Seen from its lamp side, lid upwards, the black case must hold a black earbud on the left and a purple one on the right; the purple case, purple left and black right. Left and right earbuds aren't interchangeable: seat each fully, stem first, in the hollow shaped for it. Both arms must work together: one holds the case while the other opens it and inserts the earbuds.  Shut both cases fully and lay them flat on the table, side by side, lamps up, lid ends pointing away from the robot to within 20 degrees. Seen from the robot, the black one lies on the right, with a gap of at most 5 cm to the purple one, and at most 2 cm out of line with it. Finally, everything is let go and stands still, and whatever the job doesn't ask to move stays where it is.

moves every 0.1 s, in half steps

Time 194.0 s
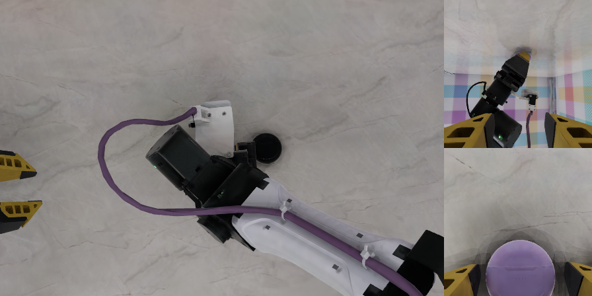C574 R498693304497583556599497510066 L442661287579557524471500596039

L498498502502500502511
L498498504502500502505
L498498504
L498498504
L498498504
R498494502 L498498502
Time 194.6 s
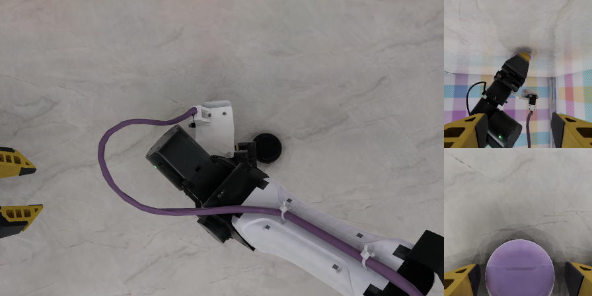C574 R498693304497583555599496510067 L442661287579557524471500596049

R498490502 L498498502
R498484500
R500480500
R500472498
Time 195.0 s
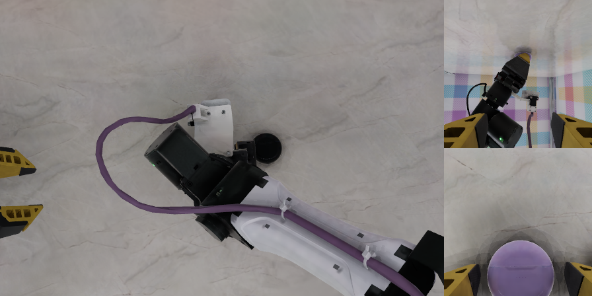C574 R498692304498583555599496510067 L442661287579557524471500596049

R500466500
R504456496500498500500
R509450493498498498500
R507424489500500500500 L500498502
